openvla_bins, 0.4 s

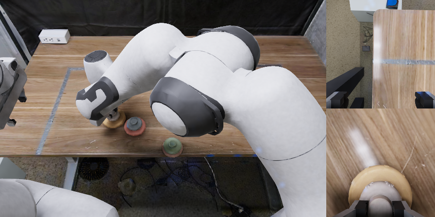R -201 16 922, 1 62 79, 45 -71 55, 26. L -441 4 705, 0 61 79, -2 -79 61, 77. Camera 781, 0 -62 -79

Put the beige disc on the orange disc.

127 128 129 129 129 128 142 128 128 128 128 128 128 255
